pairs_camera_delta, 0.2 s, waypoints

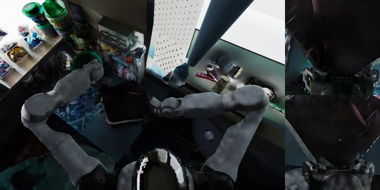R 19 112 1209, -40 16 90, 50 -79 36, 95. L -233 12 1254, 7 44 90, -31 86 -40, 99. Camera 1269, -1 -42 -91

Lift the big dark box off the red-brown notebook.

R: position x=-21 y=-20 z=-13 rotation rx=+1.9 ry=-3.7 rz=-1.8 grip=-2 | L: position x=+12 y=+8 z=-12 rotation rx=-0.4 ry=+2.2 rz=-0.2 grip=-5
